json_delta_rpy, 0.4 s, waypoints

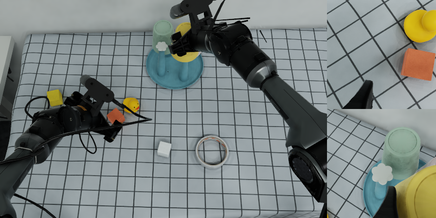R 513 -60 216, 65 29 -70, 41 -91 -1, 61. L 362 163 102, 43 -27 -86, -64 -76 -8, 99. Camera 34 29 845, 41 -3 -91, -7 -100 0

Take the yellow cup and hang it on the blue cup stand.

{"right": {"position": {"x": -1.2, "y": -0.7, "z": 0.3}, "rotation": {"roll": 0.0, "pitch": 0.4, "yaw": 0.1}, "grip": 0.56}, "left": {"position": {"x": 4.2, "y": 0.0, "z": -10.8}, "rotation": {"roll": 0.4, "pitch": 5.0, "yaw": -9.7}, "grip": 1.00}}
